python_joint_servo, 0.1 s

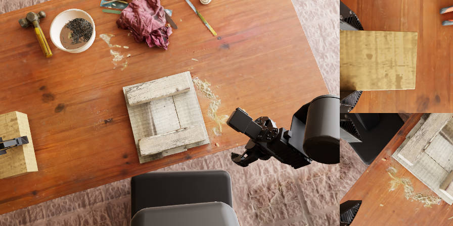R joints 62 -108 -58 -142 -118 61 -31, 268 -194 132, 13 17 -98, 82 -58 0, 108. L joints 83 73 72 -100 107 63 21, 252 587 60, 18 7 -98, 29 -96 -1, 99. Camera 207 0 945, 17 4 -98, 1 -100 -4
right.servo_j([1.085, -1.892, -1.012, -2.480, -2.061, 1.063, -0.538])
right.gripper.move(0.108)
left.servo_j([1.445, 1.276, 1.261, -1.743, 1.871, 1.093, 0.368])
left.gripper.move(0.099)

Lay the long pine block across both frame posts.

right.servo_j([1.078, -1.866, -1.007, -2.484, -2.077, 1.069, -0.556])
left.servo_j([1.444, 1.277, 1.262, -1.743, 1.871, 1.091, 0.367])
left.gripper.move(0.057)
